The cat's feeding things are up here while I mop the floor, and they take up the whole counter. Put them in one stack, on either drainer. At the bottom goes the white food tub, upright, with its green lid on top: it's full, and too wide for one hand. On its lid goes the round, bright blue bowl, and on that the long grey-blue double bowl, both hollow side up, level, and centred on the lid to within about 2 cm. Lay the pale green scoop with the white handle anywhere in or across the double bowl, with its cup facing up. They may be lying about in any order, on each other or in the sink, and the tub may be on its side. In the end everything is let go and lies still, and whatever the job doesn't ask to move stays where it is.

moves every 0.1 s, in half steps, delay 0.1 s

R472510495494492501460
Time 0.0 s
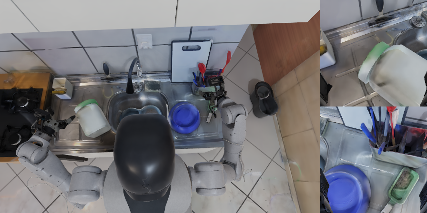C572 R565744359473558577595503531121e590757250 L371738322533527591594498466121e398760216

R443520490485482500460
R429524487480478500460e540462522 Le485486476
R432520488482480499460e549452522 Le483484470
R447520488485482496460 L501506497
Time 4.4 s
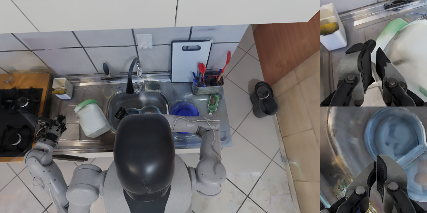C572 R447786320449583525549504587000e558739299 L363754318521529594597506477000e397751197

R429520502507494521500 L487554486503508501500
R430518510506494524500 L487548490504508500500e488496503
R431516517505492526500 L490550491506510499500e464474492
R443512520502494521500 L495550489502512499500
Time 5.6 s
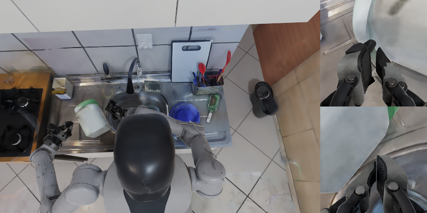C572 R414790335414547520531519593000e541750292 L363782315544522587588508453000e379741202

R479500516498498512500 L508518503500506500500e470476515
R480502520498498512500 L508520503500506500500e461468517
R484502518498498510500 L507520497497508499500
R487500514499500507500 L505518496499506498500
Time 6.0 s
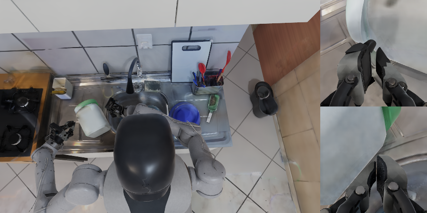C572 R410791338410540518528522593000e536749292 L364786316548522585586507450000e374737205

R488498512498500505500 L504512500
R489496509499498507500 L504510500500504500500e471470515
R490496513501500506500 L503508501e466464517
R490498513500500504500 L505514496496506500500
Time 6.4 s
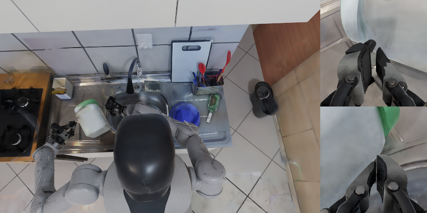C572 R408791340408537517527524593000e533749291 L365788317550521584585507448000e371735207

R489496509 L504514494
R494496507 L501504497
R497494503 Le489486505
R499496503 Le489486505
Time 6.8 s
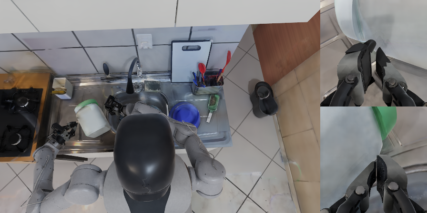C572 R407791342408536516526525593000e531748291 L366789316551522583584506447000e369733209

R499496503
R498496501
R498496501
hold
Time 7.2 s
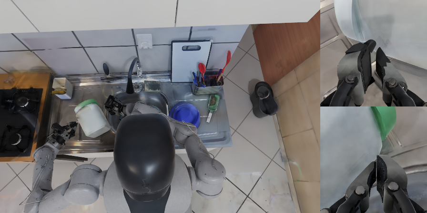C572 R407791342408535517526525593000e531748292 L366790316552522583584506446000e368732210

hold
hold
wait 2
R491500493 L512500508
R479502487 L523500514
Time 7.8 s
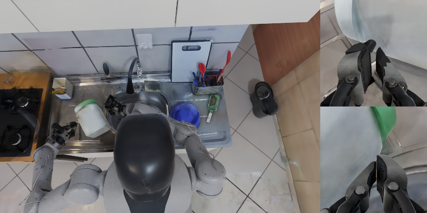C572 R407791342408535516526525593000e530748291 L366789316551522583584506446000e368732210

R475502482 L531500515
R479506481 L528498514e493490503
R487506486 L517498510e488484507
R490504487501498502500 L512502502
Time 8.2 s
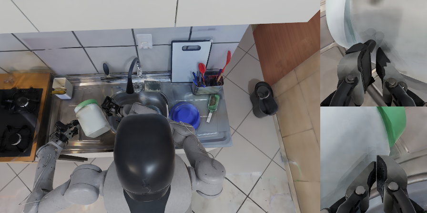C572 R402790339408534516526525593000e527748291 L370789319551521583584506447000e368732209

R493502488 L508502499500502500500
R494502485498498501500 L507498501
R494502487 L507498501
R494502487498498501500 L507498501502502499500e489486509
